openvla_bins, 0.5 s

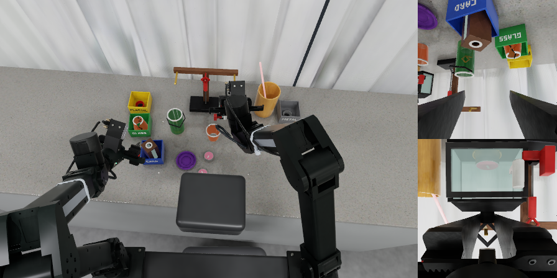R 85 -140 909, -3 -61 79, -100 3 -1, 20. L -242 11 818, 24 -37 90, -95 -29 14, 55. Camera 920, 0 -45 -89

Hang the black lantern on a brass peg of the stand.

128 129 129 127 127 128 26 128 128 128 128 128 128 168
